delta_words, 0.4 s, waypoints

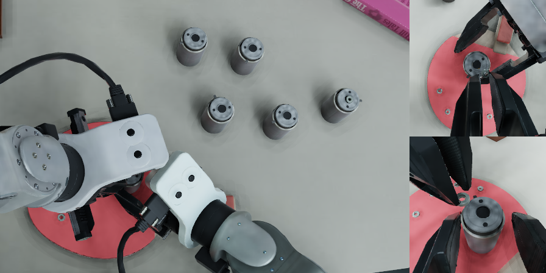R 30 688 137, -73 41 55, 61 1 79, 45. L 19 640 121, 48 87 15, 31 -1 -95, 7. Camera 733, 16 96 25, 99 -16 0

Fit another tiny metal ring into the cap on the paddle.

R open 1 L right 4 down 8 away 7 tipaway 0 close 4
